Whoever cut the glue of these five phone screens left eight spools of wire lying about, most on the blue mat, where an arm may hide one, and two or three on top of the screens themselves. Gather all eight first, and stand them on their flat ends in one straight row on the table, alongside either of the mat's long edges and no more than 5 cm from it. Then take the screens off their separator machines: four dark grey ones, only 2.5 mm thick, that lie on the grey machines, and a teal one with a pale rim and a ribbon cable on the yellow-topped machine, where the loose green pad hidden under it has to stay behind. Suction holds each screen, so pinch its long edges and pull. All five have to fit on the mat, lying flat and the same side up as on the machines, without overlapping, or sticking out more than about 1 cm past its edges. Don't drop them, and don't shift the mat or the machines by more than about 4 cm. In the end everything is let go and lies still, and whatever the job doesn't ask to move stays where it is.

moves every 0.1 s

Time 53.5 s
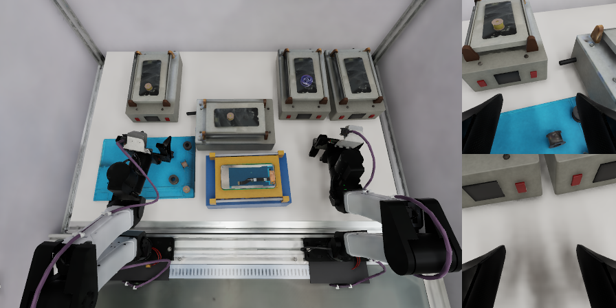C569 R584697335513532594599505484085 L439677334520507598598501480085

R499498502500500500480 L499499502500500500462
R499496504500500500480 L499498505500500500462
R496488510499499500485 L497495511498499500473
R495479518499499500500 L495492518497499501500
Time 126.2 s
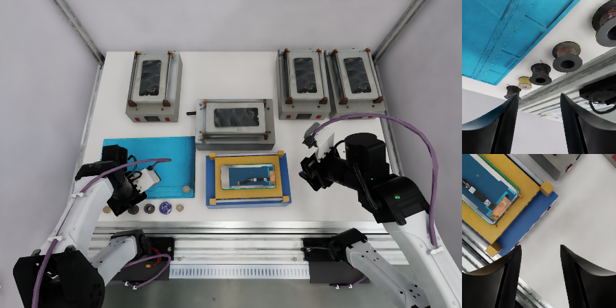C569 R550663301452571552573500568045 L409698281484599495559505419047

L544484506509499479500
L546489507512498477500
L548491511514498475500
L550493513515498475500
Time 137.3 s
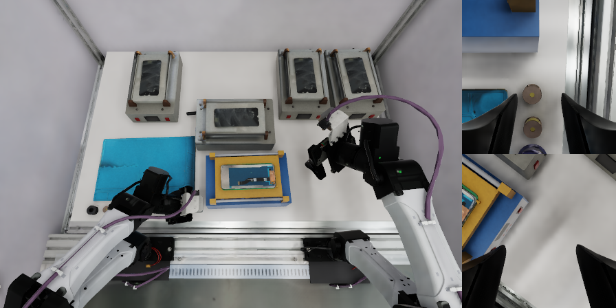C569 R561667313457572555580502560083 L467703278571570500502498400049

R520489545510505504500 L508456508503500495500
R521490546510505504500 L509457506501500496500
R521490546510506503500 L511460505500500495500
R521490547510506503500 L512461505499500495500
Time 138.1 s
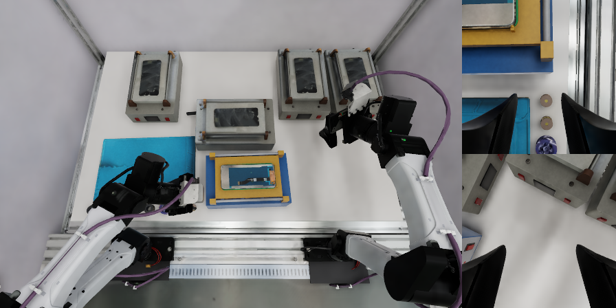C569 R577669336467564569590500544083 L473681283577564502501502400049

R525488548510509503500 L522465509499499493500
R526488549510510503500 L525466512500499493500
R527489548510510502500 L528469515500499492500
R528490548510511502500 L532470518501499491500
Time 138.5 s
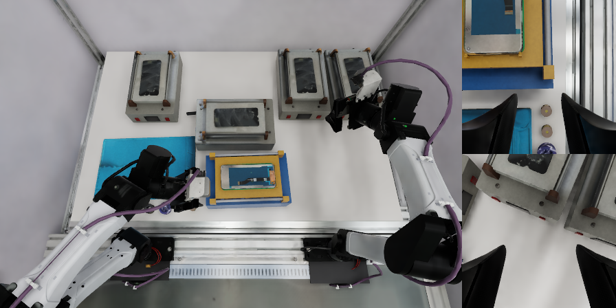C569 R584669349472560575594500535083 L479675284579562500500499400049

R529490548510512501500 L533472521502498490500
R531489548510512501500 L534473522504498490500
R532489548510513500500 L535474523505498490500
R533489548510513500500 L535475523505498490500
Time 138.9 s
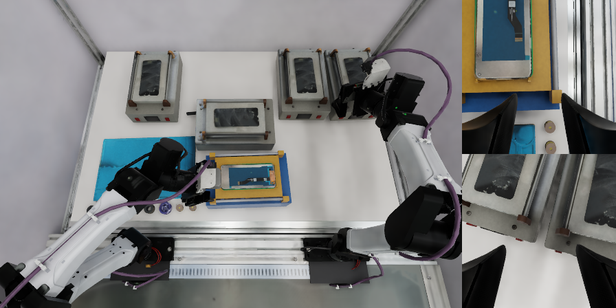C569 R592670361479555581597500525083 L487674287581559497500495400049

R532490546509512500500 L533476524505498490500
R531490545509512500500 L532476525506497489500
R530490542509512500500 L531477524506498490500
R528490539509511499500 L530478522506498490500
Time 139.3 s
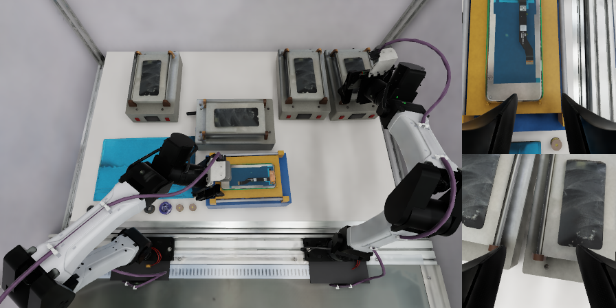C569 R600671372487551585599499515083 L494673291583555497500495400049

R526490536508510499500 L529477522506498490500
R526490535507509499500 L528477521506498491500
R520490526506507499500 L522478518506498492500
R518491523505506499500 L521478517507498492500
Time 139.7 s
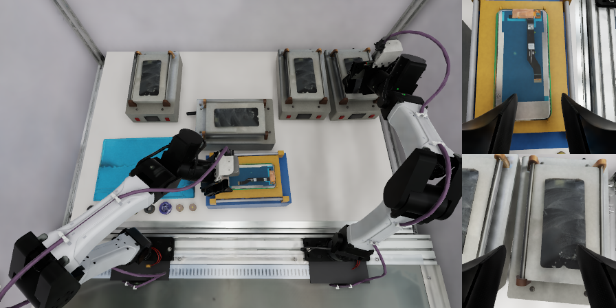C569 R605671380493548587600498509083 L499672294585552498500495400049

R516492520505505500500 L519479517506498493500
R515491519504504500500 L518480516506498494500
R515493518504503500500 L517481516506498494500
R514494516503503499500 L516481515506498494500
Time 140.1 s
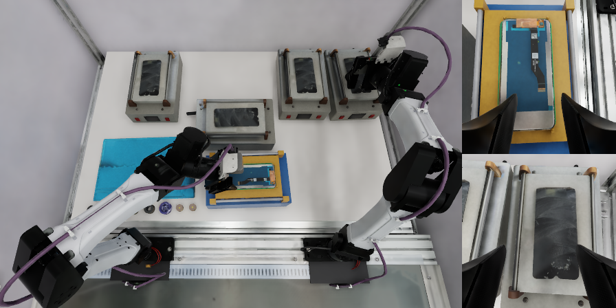C569 R608670384495546588600498507083 L502672295586551497500495400049

R512494515503502499500 L515480515506497495500
R510495513503502499500 L514480515506497495500
R510496511 L514481516506497495500
R510496511 L513482516506497495500
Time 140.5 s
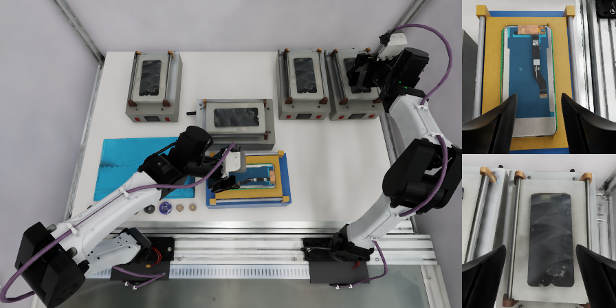C569 R610670387495546589600498506083 L504671296587550497500495400049

R511495513 L513483516506497496500
R510495512 L512482515506497496500
R508495508 L511482514506497496500
R506497505 L509482514506497496500
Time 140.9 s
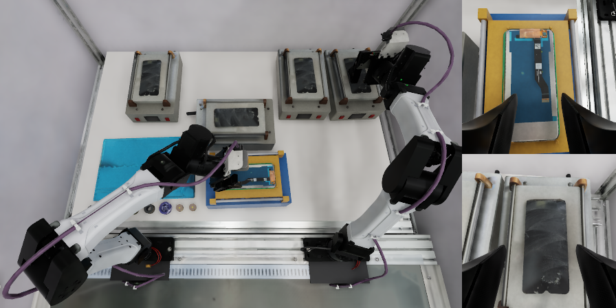C569 R612670389496545589600498506083 L506671296587550497499495400049

R505497504 L508483514506497496500
R505497504 L508483513506497496500
R505497504 L507483513506497496500
R505497503 L507484511506497496500
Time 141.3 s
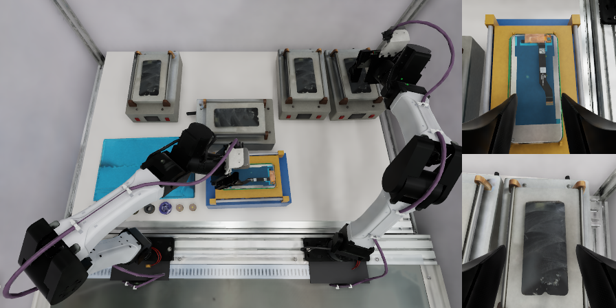C569 R612669390496544590600497505083 L507669298588548499501497400049

R504499502 L504490508504498497500
R502500501 L502495504
L500498501
hold
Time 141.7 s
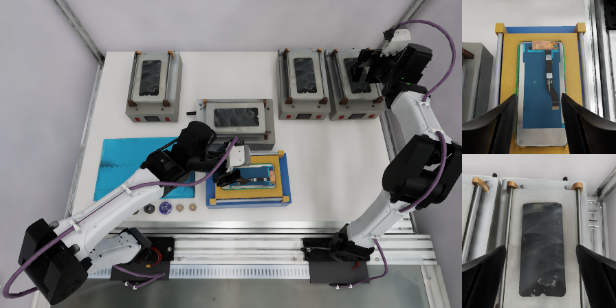C569 R613669390497544590600497505083 L508667300588547502502500400049

hold
hold
R500503501 L500502499500500500535
R500506502 L501504499500500500535
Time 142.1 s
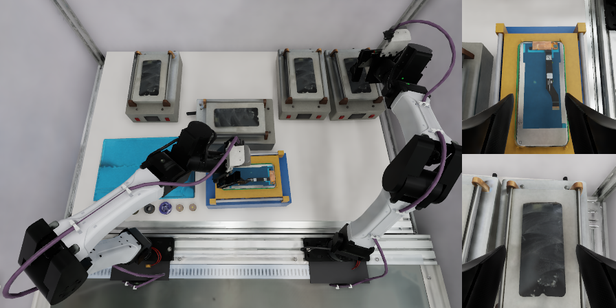C569 R613669390497544590600497505083 L508667300588547502502500400070

R501513504500501500500 L504509498500500500526
R502519507 L505515497
R502515506 L504516497
R501516505 L502523496498500502500
